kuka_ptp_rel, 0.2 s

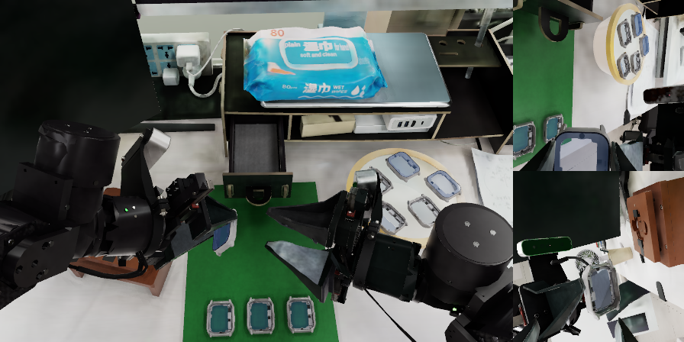R joints 30 87 31 50 -34 98, 301 -14 183, 42 90 -11, -23 -1 -97, 48. L joints -26 84 60 -19 30 -48, 322 51 166, 31 -74 -60, 2 -63 78, 36. Camera 72 19 604, 59 -3 -80, -5 -100 0

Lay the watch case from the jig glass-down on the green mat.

L: PTP_REL {A1 0.03, A2 -0.97, A3 -5.68, A4 11.24, A5 3.53, A6 -9.04}
L: GRIP(25.6)
